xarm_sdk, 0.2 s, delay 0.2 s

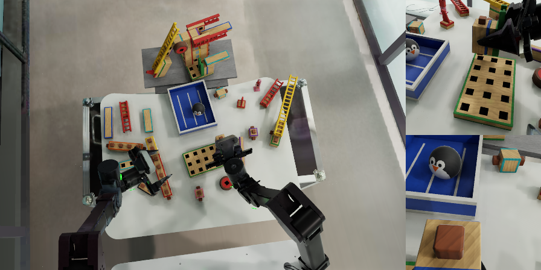R 447 -84 70, 87 18 -45, 19 -98 0, 31. L 387 129 133, 38 -86 -34, -91 -40 1, 93. Camera 150 25 1200, 29 -4 -96, -13 -99 0
right.set_servo_cartesian([446.6, -84.4, 69.7, -179.5, -63.1, 10.8])
right.set_gripper_position(284)
left.set_servo_cartesian([386.6, 128.9, 133.4, 178.5, -69.9, -64.7])
left.set_gripper_position(844)

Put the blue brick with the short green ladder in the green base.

right.set_servo_cartesian([443.7, -83.4, 61.1, -179.3, -63.1, 10.5])
right.set_gripper_position(142)
left.set_servo_cartesian([386.6, 128.9, 133.4, 178.7, -69.9, -64.9])
